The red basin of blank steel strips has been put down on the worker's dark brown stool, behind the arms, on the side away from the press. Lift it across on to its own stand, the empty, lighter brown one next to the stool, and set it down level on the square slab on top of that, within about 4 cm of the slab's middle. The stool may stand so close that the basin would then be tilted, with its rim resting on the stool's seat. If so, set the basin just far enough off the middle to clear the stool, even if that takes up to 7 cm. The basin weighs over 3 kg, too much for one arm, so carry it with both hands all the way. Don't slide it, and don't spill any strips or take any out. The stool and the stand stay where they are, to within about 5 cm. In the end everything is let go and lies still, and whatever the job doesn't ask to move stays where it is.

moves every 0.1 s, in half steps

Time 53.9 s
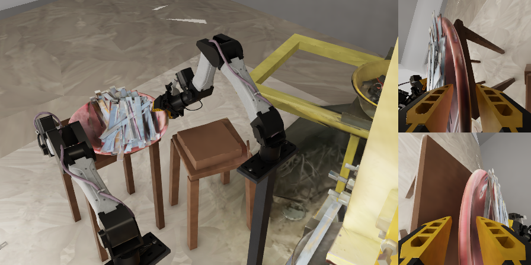C539 R387763572514547587554423533027 L455766611423561519564574520026

R500498500500502500460 L500500498500498500464
R498504496498500500487 L502502500500500500487
R496506496498498500487 L502502500492506500488
R496506496498498500487 L504504500492506500488
R496506496 L504502500492506500488
R492478506504498504490 L495476512498504506490
R485448513510500507490 L487450523503504510490
R481426519514500509490 L480430533509504515490
R479404525519500511490 L474408541513502519490
R481404525519500511490 L476410539513502517490
R481406525517500511490 L476412539513502517490
R481408525517500511490 L476412539513502517490
R481406525517500511490 L476412539513502517490
R481406525517500511490 L476412539513502517490
R481406525517500511490 L476412539513502517490
R483408525517500511490 L476412539513502517490
R483410525517500511490 L476414537511502517490
R485412525517502511490 L476414537511502517490
R485416523515502511490 L476414537511502517490
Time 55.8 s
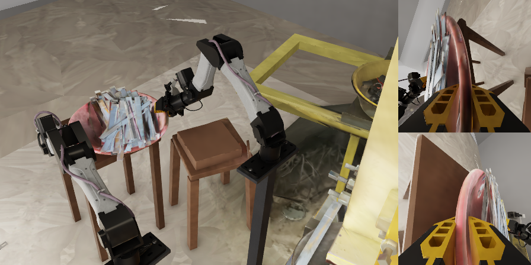C539 R388762573515546587554423532014 L455766611423561519564573525013

R487416523516502509490 L476416537511502517490
R485420523516500509490 L476416537513502517490
R487424521516502507490 L476418535513500515490
R489428519514502505490 L476420533513500515490
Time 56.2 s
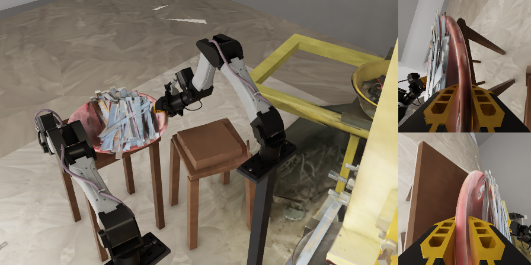C539 R387761574512547588557424533014 L454766611423561519564574522013

R491432516514504503490 L476422531515498515490
R497438514512504501490 L480426529515498513490
R501444512512506501490 L485432525515498511490
R504452508510506499490 L487440523513498511490
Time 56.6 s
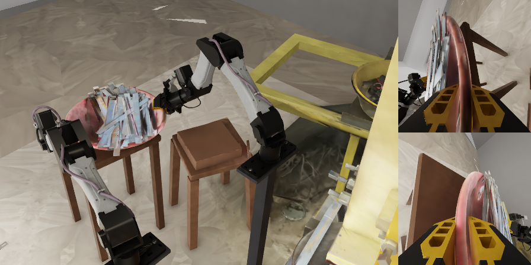C539 R385757575511544589558425531014 L453762613421559520562575524013

R506462506508506498490 L489452519512498509490
R508478502504506498490 L493468516510498507490
R512496501502506496490 L497484510506500502490
R516514499498504494490 L504500504
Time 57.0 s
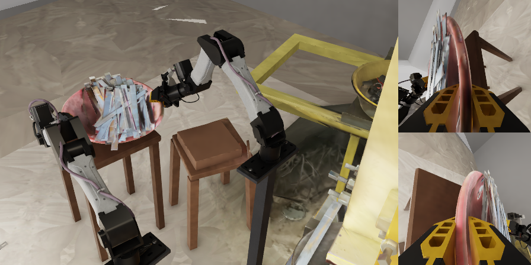C539 R383749576510540591560424527014 L450755615418554521558577527013

R516528497496504494490 L508510500
R516532495494504494490 L508514500
R512530495494502494490 L508514500
R510530495494502496490 L508514500
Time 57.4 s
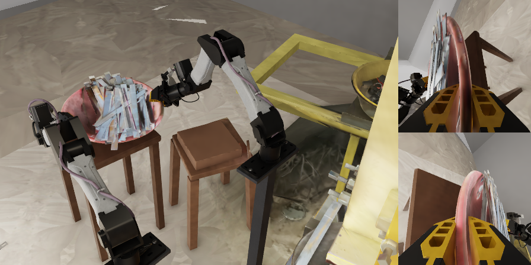C539 R383749576511540591559424526014 L450755615418554521558577527013

R510530495494502496490 L508514500
R510530497496502496490 L508514500
R508528496 L506514500
R508528496 L506514500
R508526496 L506512500
R506526496 L506512500
R506526496 L504512500
R506526496 L504512500
R506524496 L504512500
R506524496 L504510500
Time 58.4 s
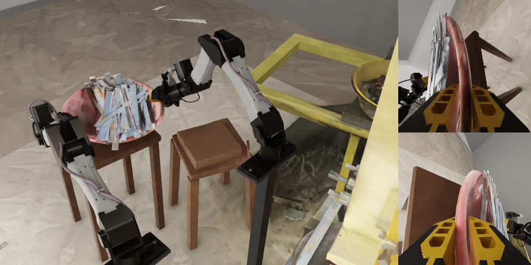C539 R384750576512540591558423526014 L451755615419554521558577527013

R504520496 L504510500
R504518498 L502508500
R502514498 L502506498
R500510498 L500506498
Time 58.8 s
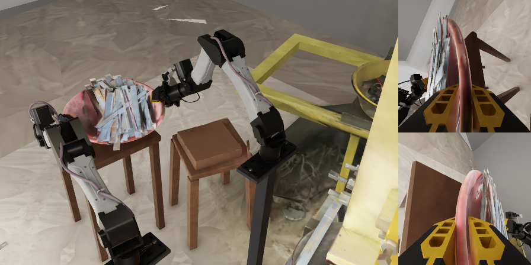C539 R385751576513540591556422527014 L451756615420555522559576527013

R498506498 L500506496
R496504498 L498504494
R496504498 L498504494
R498506498 L500506494
R498506498 L500506494
R498506498 L500506494
R498506498 L500508494
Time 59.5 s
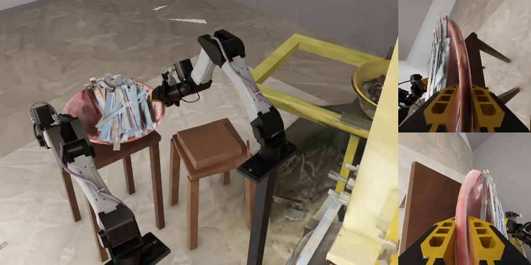C539 R385751576513540591556422526014 L451755616419555523559576528013

R498506498 L500506494
R498506498 L500506494
R498506498 L500506494
R514504499 L518506495
R532502500496498502490 L534506496496496500490
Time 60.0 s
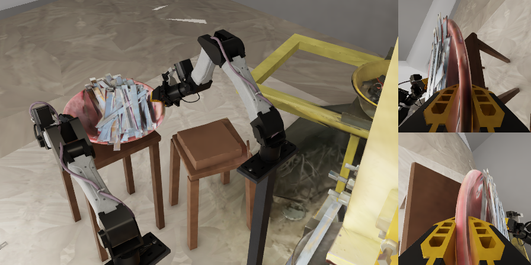C539 R385752576513540591558422525014 L452756616420555523560575528013

R560500503 L562504495494496498490
R580484506494496498490 L582496498492496500490
R565456513498494502490 L568476504494494506490
R561426521504492504490 L563454511497494510490
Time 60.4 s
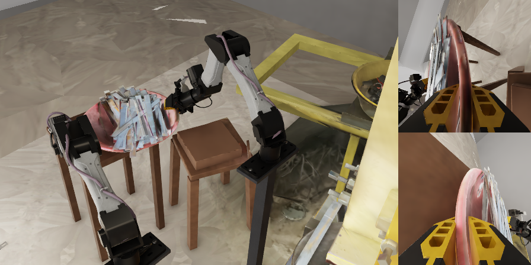C539 R399762574516546588555422530014 L465764614423561520564573524013

R557402525510490507490 L557434515499494514490
R569406524508490504490 L572436508495494512490
R555412523508492502490 L558440503495496510490
R555414525510492503490 L558440501493494512490
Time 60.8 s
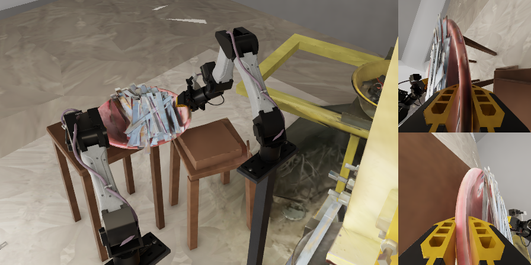C539 R411760575515546587556423531014 L477763616422560519563574524013

R557414521510490503490 L558440499493494512490
R567412522510490503490 L566440495491494514490
R553410523510490505490 L552442495491494516490
R557412525512490505490 L554442495491494518490
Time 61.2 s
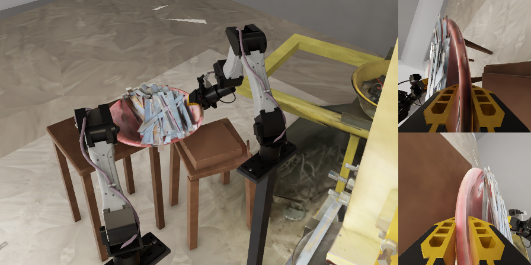C539 R422760576515547587555423532014 L488762617423561518564573524013

R559414523512490505490 L557442491489494517490
R567414522510488503490 L563444489487494517490
R553414523512488505490 L549444491487494519490
R553412525514488507490 L546444492489492523490
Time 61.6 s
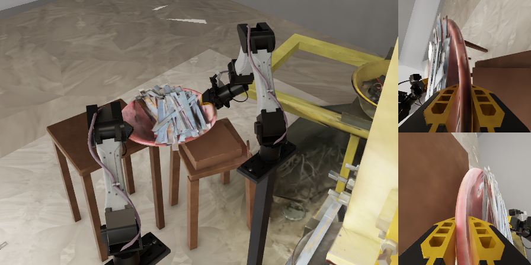C539 R435761576517549586553422534014 L501762617425564517566572522013

R555410527514486509490 L542440494489492527490
R561406529516486509490 L548436497486492529490
R544400530517486511490 L530434498488492531490
R544404532517484513490 L530438498490492536490
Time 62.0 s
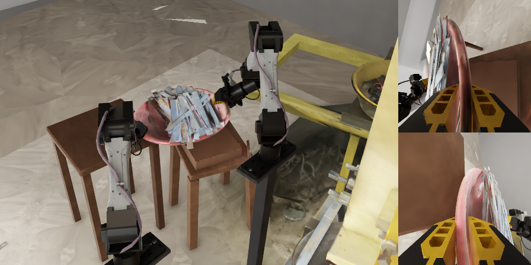C539 R448762577517550585551422536014 L513761619426566515567571521013

R548408531517484513490 L530444494486494537490
R557414529515484513490 L538450492484494539490
R543418526515484515490 L525458485484494541490
R543430526515484517490 L525474483484496545490
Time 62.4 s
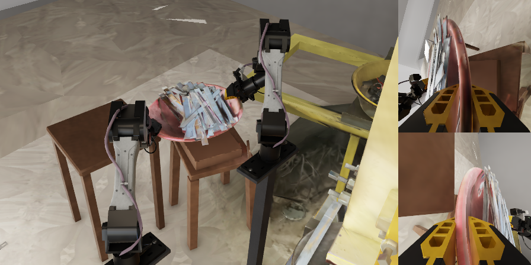C539 R460760579517549585550421535014 L525758621427567515569569523013

R541440528515484517490 L521488481479498549490
R546448530515484517490 L527498481479500551490
R532448530515486517490 L515494477479502549490
R530466534517488515490 L513508475479504549490
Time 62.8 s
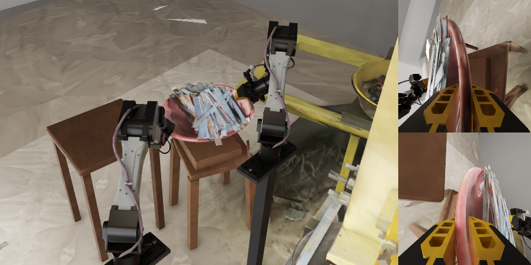C539 R471761579515550585552423537014 L535760622426565513567571524013

R530486536517488513490 L509522476478504547490
R528498536515488511490 L507530478478506547490
R521522529513488511490 L498548470478506545490
R511536527514490509490 L490562463476506545490
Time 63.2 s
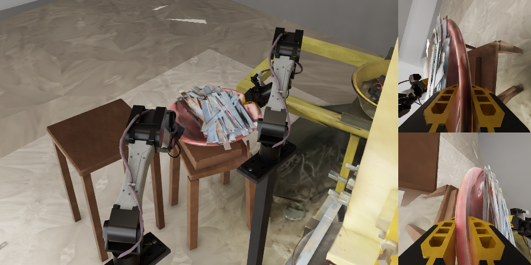C539 R478767580513550586553423536014 L543768624424564514565572525013

R497518526516488509490 L474540463476506545490
R485512523514488509490 L462534462478506545490
R478504529516490509490 L456528464478508545490
R474502533517490511490 L450526467480508547490
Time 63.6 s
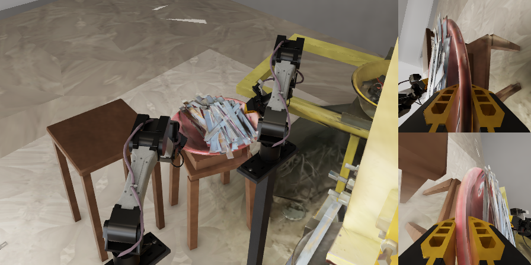C539 R480777579514551585552423537014 L545777623425565513566571524013

R472506531517490511490 L446530463478508547490
R470506528517490511490 L446532459478506547490
R471514527516488509490 L444536459476506545490
R469532510506488508490 L445544449470506540490
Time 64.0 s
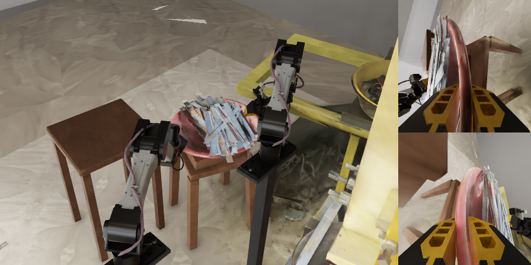C539 R480779581513547587555423533014 L545781624423562515563573526013

R500500500500500500490 L500500500500500500490
R500500500500500500490 L500500500500500500490
R498502496 L490500493
R494500496 L491496487492500504490
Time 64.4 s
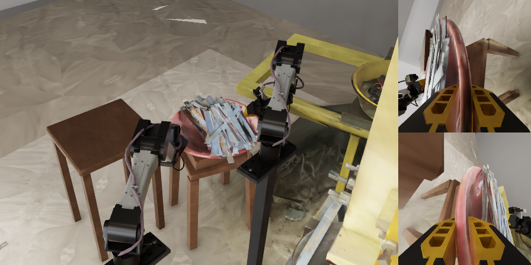C539 R481779581514547587555423532014 L545782625423562517564571529013

R492502496 L489496485490500505490
R492502496 L489496485490500507490
R492502496 L489496485490500507490
R490490495502498502490 L489484487492500508490
R488480497 L487472489493500510490
R488476497504498504490 L487466489495500510490
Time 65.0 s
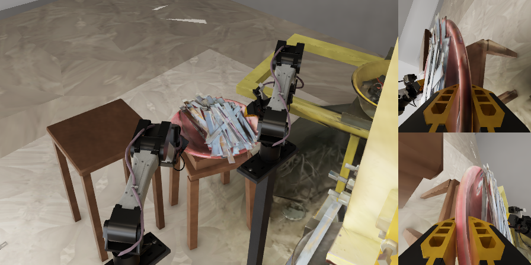C539 R481779581514546587555423532014 L545782626424563517565570530013

R486472499504498504490 L485462489495502512490
R486472499504498504490 L485462487493502514490
R486472501 L485462487491502514490
R488472501 L485460489491502514490
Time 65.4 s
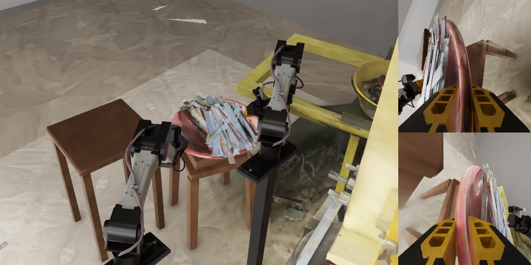C539 R482779580514546588555423532014 L545782626424563518565569532013

R488470501 L485460489491502514490
R488472501 L485462487491502514490
R486472501 L485462487491502514490
R486472501 L485460487491502514490
R486472501 L485460487491502516490
R486472501 L485460487489502515490
R486472501 L485460487491502516490
R488472501 L485460487491502516490
R488472501 L485460487491502516490
R486472501 L485460487491502516490
R486472501 L485462487491502516490
R486472501 L485460487491502516490
R500500500500500500490 L500500500500500500490
hold
R496498502
R494498502 L498496494
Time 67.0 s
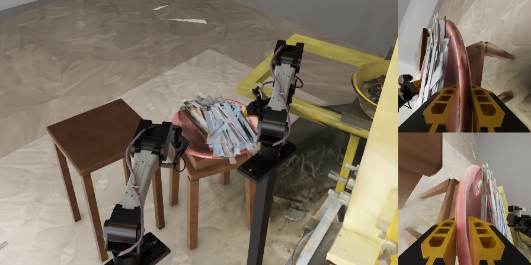C539 R482779580514546588555423531014 L545783626425564519566567533013

R494498502 L498496494496500504490
R492498502 L498496492494502504490
R492502500500500500514 L497498488490502507514
R492508496498500500512 L495502484485502509512
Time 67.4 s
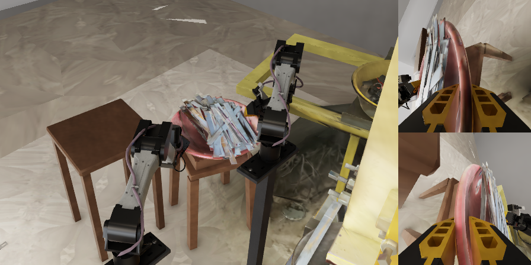C539 R483779580517545588556422529021 L547780631427564523567564536020

R494512496496498502509 L493504478481502513509
R482518493492490500500 L476544429465498516500
R482518495494486500500 L458600384447496519500
R482518495492486500500 L445626365441494521500
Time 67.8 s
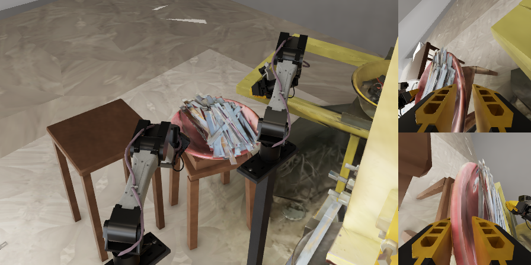C539 R483778580520544588558423526026 L552767642429561534570557544025

R482518495492484500500 L443626367441494521500
R482518495492484498500 L443626367441494521500
R482518495492484498500 L443628367441494521500
R482518495494484498500 L446626375445494519500
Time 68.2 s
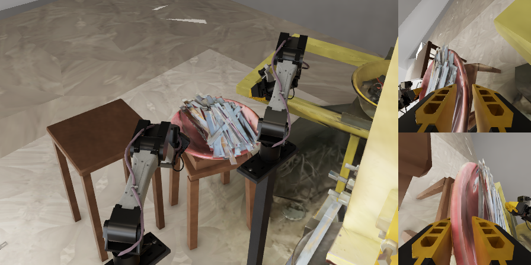C539 R483778580520544588557422526026 L551769639427562530568561540025

R484516495494486498500 L456618388453494516500
R484516495494488500500 L467598410463496512500
R486514495494490502500 L475570441476496509500
R486514495496492502500 L479560449478498505500
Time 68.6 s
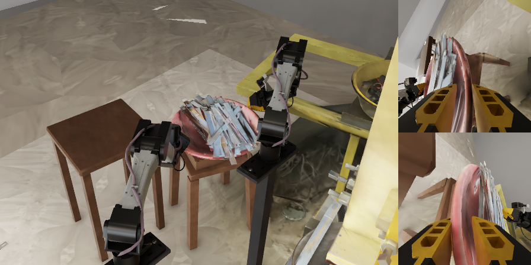C539 R483778581517545588556422529026 L549775632424561524565567535025

R488514495496494502500 L479560451478498505500
R490516493 L479558451476498505500
R494516492 L478558453476498503500
R496518492 L478558453476498501500
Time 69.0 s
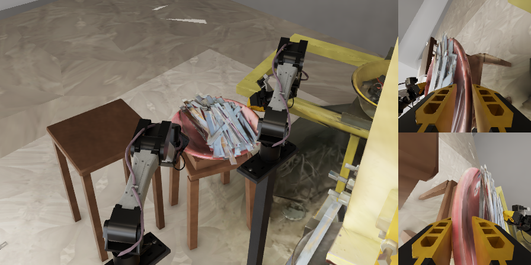C539 R482778581514544588555422530026 L549775632423559525564568535025

R498518492496502500509 L478558453476498501510
R498518492496502500509 L479558451476498501510
R500516492496502500505 L482558455478498499506
R502516492 L498520492494498496500
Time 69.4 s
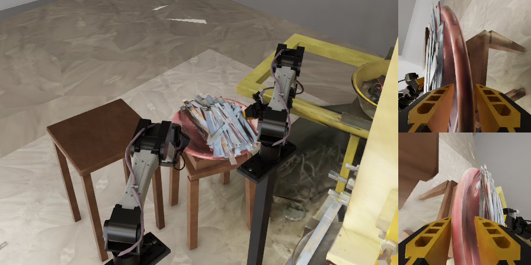C539 R482778581514544588555422530035 L544785622421560514562574525035

R502516492 L515478529510502495500
R500516492 L514472533512502495500
R500516492 L512472531512502497500
R502514492 L513472529512502499500
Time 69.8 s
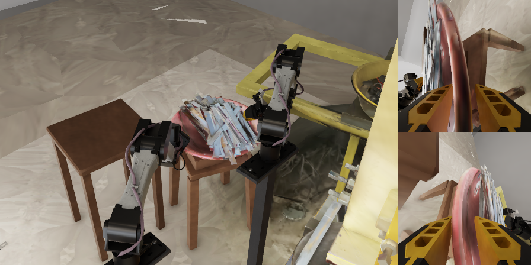C539 R482778581514545588555422530035 L545786622422561513563574525035

R502514492 L511472529510500499500
R500514492 L511472527510500499500
R500514492 L511474525510500499500
R498514494 L505482512506500498500
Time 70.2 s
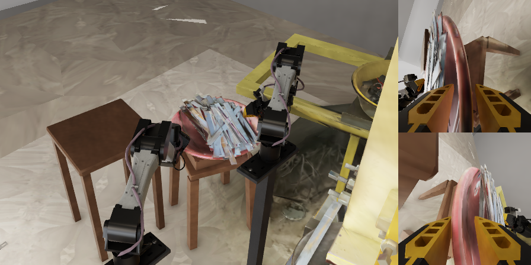C539 R482778581514545588555422530035 L546783625423562516563572528035

R498514494 L504494504
R498512494
R500512494 L500504496
R500512494 L500504496
R498510494 L498504498
R498510494 L498504498
R498512494 L498504496
R498510494 L500504496
R498510494 L498504496
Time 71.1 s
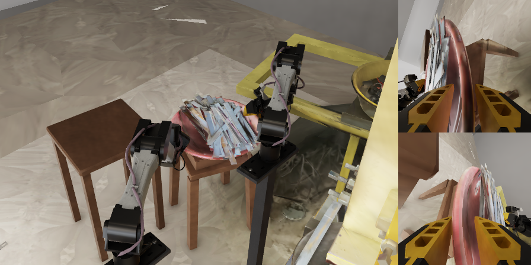C539 R482778581515545588555423531035 L546782626423562517564572529035

R500510496 L498502498
R500506498 L498502496
R500504498 L500502496
R500504498 L500502496
R500504498
R498504498 L498502498
R498504498 L498504498
R500504498
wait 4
R498488504504500500505 L504492506502502500505
R497472510506500500505 L507482512504502500505
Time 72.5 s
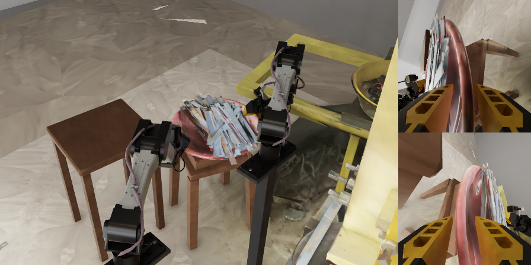C539 R482779580515546588555423531038 L546782626423562517564572529038

R492458508506500498500 L515472519
R486444505508500498500 L523462525506500500500
R476426499510500499506 L538452534508500498506
R468400502512500499506 L550450537510500497506
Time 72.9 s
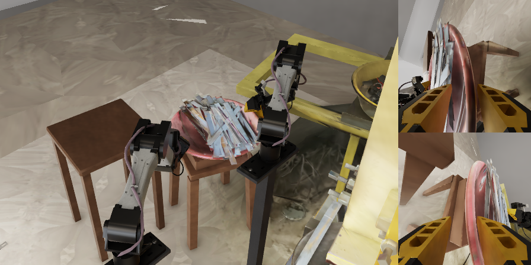C539 R481781575516548586555423532044 L548778627422561515563573528044

R456382494512498501507 L562442533510500497507
R450368489512498501505 L569436530510500497500
R459350476512498501519 L575426512508500496519
R474334467514500501517 L578418496506498496517
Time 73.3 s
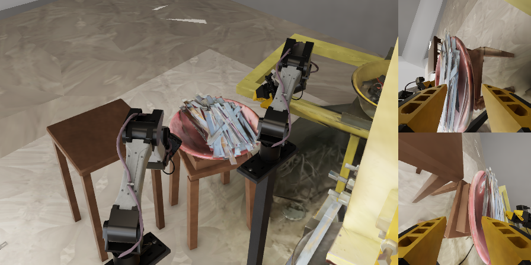C539 R472772566513551585555425537062 L558767629421560515562574525061

R491356487516502499508 L558440495506498496508
R499390512518502499500 L537462512514496493500
R503426522516502499500 L517476515512496493500
R501446516510502501500 L509480511508496492500
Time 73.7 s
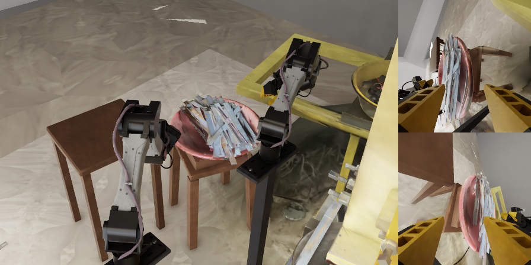C539 R472763564514549586555424534066 L564763628421560517562574527065

R501444518512502499500 L507482510506498494500
R501444518512502499500 L507482510506498494500
R501446518510500499500 L505482510506498494500
R499454516510500501500 L506482508506500496500
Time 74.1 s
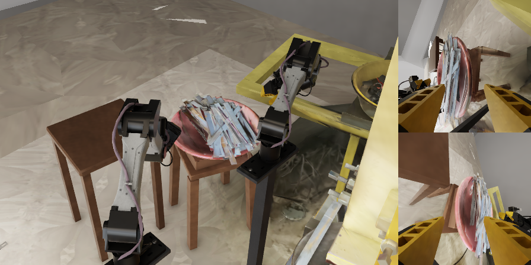C539 R472758566515546587555423531066 L564762629422561517563572528065

R497470512506500500500 L504486506
R498492504 L502494504
R498504500 L500504498
L498508498
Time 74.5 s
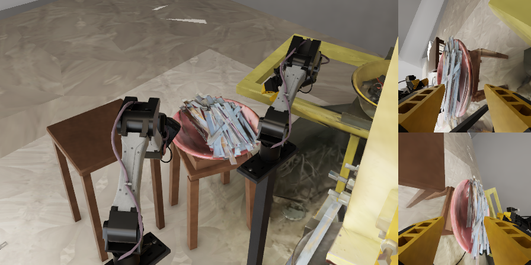C539 R472755567515544588555422530066 L565760630423561518564571530065

L498508496
L498508496
L496508494
L496506494
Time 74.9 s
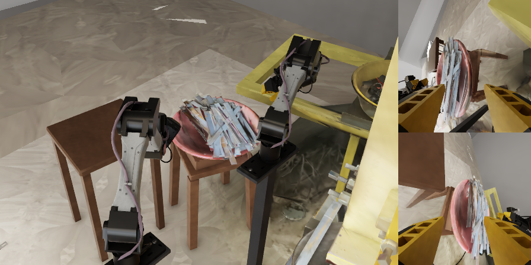C539 R472755567515544588555422530066 L565760630423561518564571530065

L496506494
L498502498
hold
hold
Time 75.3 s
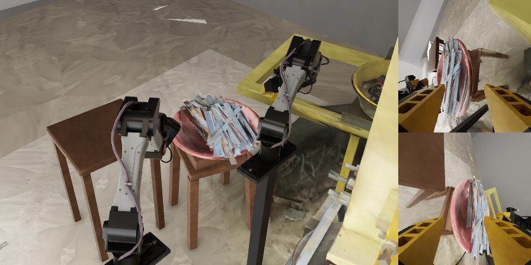C539 R472755567515544588555422530066 L565761630423561518564571530065

hold
hold
hold
hold
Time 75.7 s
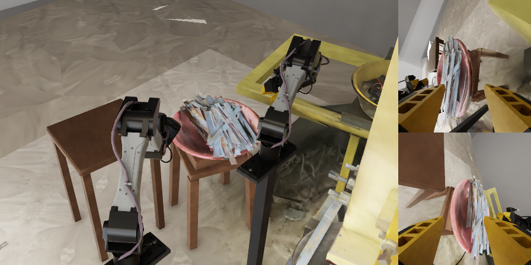C539 R472755567515544588555422530066 L565761630423561518564571530065

hold
hold
hold
hold
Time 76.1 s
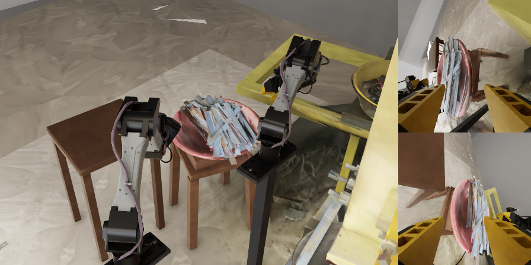C539 R472755567515544588555422530066 L565761630423561518564571529065

done
